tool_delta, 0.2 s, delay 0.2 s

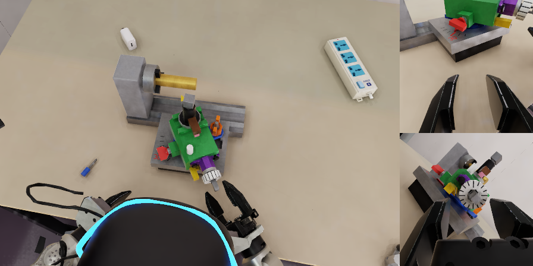R 35 622 194, -53 -20 82, 66 -71 25, 46. L -135 647 184, 64 28 72, 75 -1 -66, 31. Camera 710, 0 89 46, 100 0 0

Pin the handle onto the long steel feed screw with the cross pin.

R492530428504475514501 L476387453512454494499
